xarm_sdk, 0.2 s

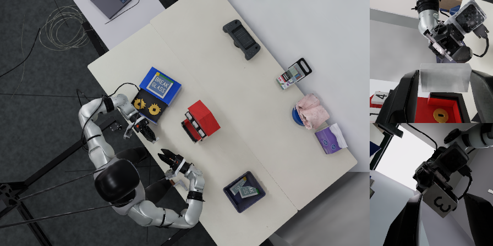R 193 16 168, -34 94 4, -51 -22 83, 34. L 196 83 190, 5 -100 -8, -24 7 -97, 43. Camera 229 -99 1504, 9 12 -99, 80 -60 0
right.set_servo_cartesian([192.8, 15.8, 167.7, 87.1, 34.0, -161.7])
right.set_gripper_position(358)
left.set_servo_cartesian([196.5, 82.6, 190.3, -94.7, -13.5, -175.9])
left.set_gripper_position(446)

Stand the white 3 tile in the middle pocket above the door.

right.set_servo_cartesian([183.5, 10.3, 169.5, 81.9, 23.1, -162.7])
right.set_gripper_position(359)
left.set_servo_cartesian([190.6, 80.8, 196.7, -96.2, -2.0, -179.1])
left.set_gripper_position(316)
